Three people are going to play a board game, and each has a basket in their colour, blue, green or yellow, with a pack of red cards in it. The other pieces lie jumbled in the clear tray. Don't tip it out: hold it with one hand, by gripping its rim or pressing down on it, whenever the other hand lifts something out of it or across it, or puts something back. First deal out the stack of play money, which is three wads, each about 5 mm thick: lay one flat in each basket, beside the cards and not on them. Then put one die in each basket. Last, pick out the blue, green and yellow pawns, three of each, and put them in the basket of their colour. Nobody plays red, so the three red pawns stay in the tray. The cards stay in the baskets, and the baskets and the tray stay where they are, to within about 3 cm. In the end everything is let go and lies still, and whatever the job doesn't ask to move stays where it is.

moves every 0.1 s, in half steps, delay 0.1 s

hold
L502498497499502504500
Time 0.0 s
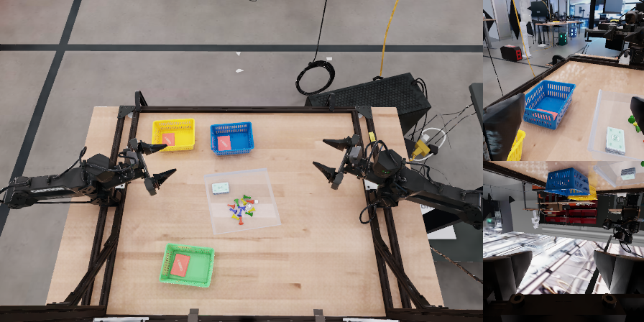C565 R559715359411508546454500411080 L445713353591507541541501409080

L505496494500504510500
L507490490499506514500
L511488488497508518500
L515486486498508520500
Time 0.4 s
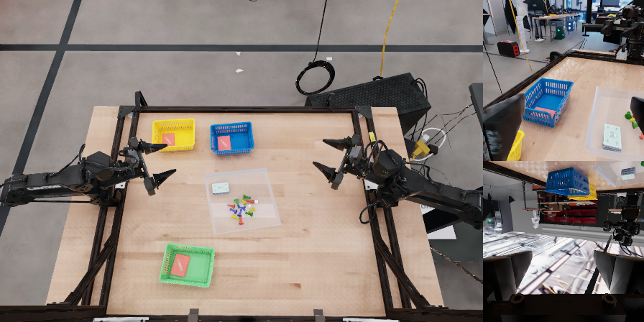C565 R559715359411508546454500411080 L446710352592515537537503407080

L521486485498510523500
L526486482498512526500
L531488481496512529500
L539490477495512531500
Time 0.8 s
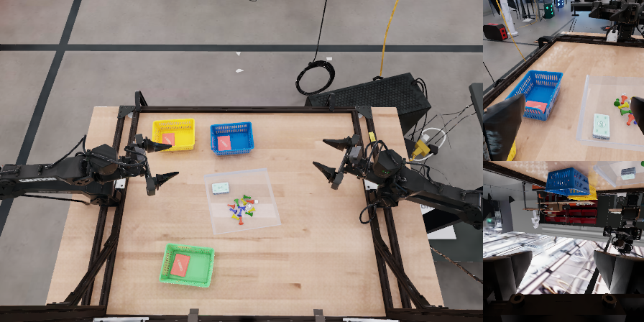C565 R559715359411508546454500411080 L451707348590531530529507405080

L545494478495512531500
L552498476494514533500
L556504477493514534500
L559510476494514535500
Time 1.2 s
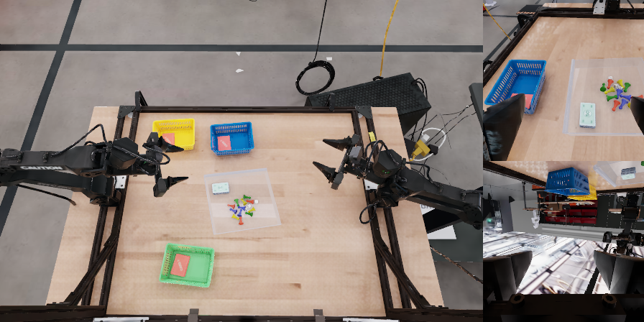C565 R559715359411508546454500411080 L461708344582553520519508402080

L562518476494514533500
L562522476492512531500
L562530476492510531500
L559534476493510530500
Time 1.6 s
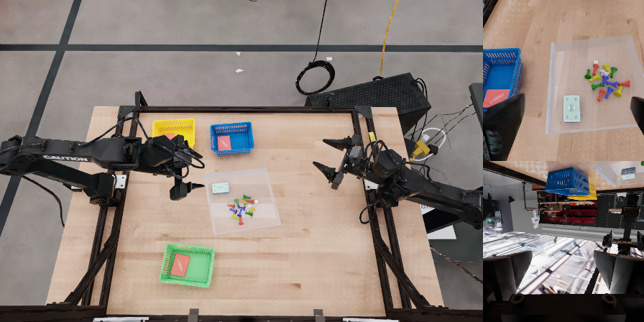C565 R559715359411508546454500411080 L473712339569571511509506401080

L555538478494510528500
L548538481494510525500
L540540482494508523500
L533536485493506520500
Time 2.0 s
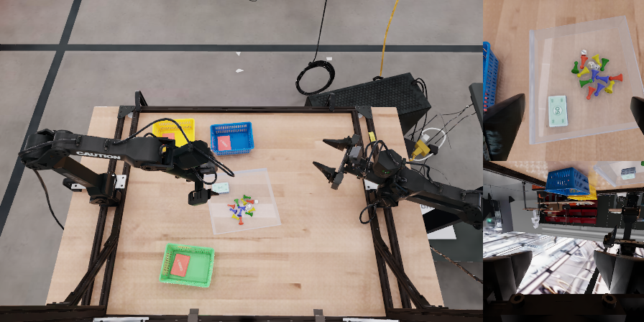C565 R559715359411508546454500411080 L483719335556583503502503400080

L528530488495504516500
L521524491496502512500
L512516494498502506500
L502508497
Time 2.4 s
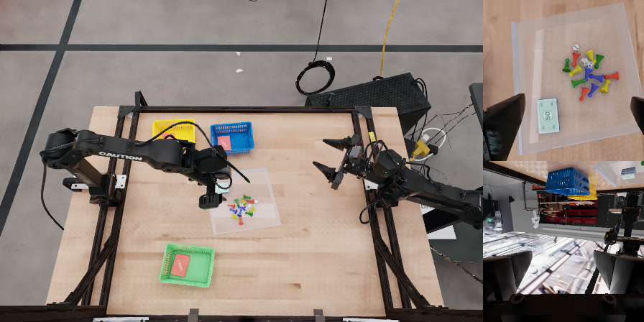C565 R559715359411508546454500411080 L487724333549587500500500400080

L500504500
hold
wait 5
R498500499
R494500495500498497500
